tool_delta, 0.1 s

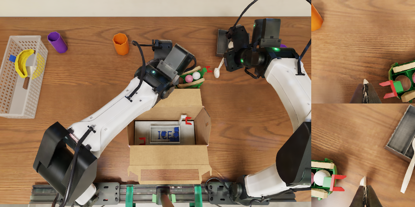R 255 631 396, -23 81 54, 92 1 38, 3. L 21 617 341, -2 74 67, 100 2 1, 3. Camera 788, 1 94 33, 100 -1 0

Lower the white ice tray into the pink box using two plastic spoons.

R504492496502502499497 L490503504500498501497
